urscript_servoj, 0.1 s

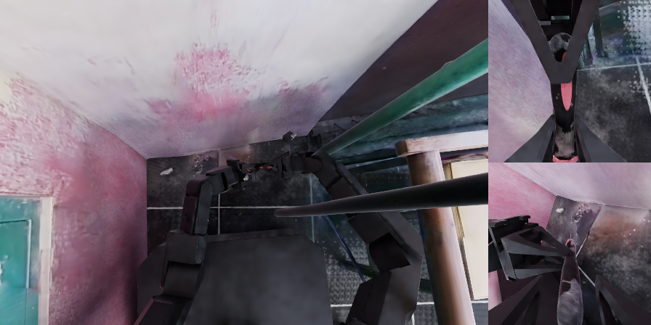R joints -33 40 55 -75 -97 15 52, 430 -150 246, 8 79 -60, 36 -59 -73, 56. L joints 17 10 -10 73 -49 -63 10, 430 -101 221, 29 -84 -46, -93 -14 -34, 20. Camera 306 -11 1138, 15 -6 -99, -8 -100 4
servoj([-0.5752, 0.7059, 0.9659, -1.3083, -1.6957, 0.2667, 0.9052]) # right
rq_move(113) # right
servoj([0.3035, 0.1698, -0.1667, 1.2753, -0.8585, -1.1067, 0.1774]) # left
rq_move(204) # left

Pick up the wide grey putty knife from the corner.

rq_move(119) # right
servoj([0.3035, 0.1698, -0.1667, 1.2753, -0.8566, -1.1067, 0.1767]) # left
rq_move(255) # left
